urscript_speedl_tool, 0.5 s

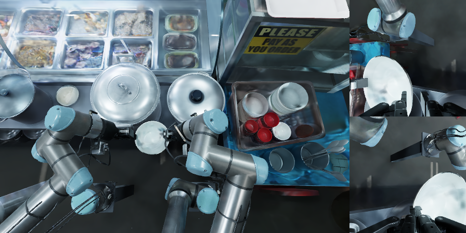R -22 813 157, -49 87 -1, -87 -49 -1, 3. L -179 795 160, 52 86 -1, -86 52 1, 26. Camera 1242, 0 95 30, 100 0 0

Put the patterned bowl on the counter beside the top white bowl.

speedl(in_tool([-0.001, -0.001, 0.001, 0.00, 0.00, 0.00]), a=5) # right
rq_move(254) # right
speedl(in_tool([0.000, 0.000, 0.022, 0.00, 0.00, 0.00]), a=5) # left
rq_move(178) # left
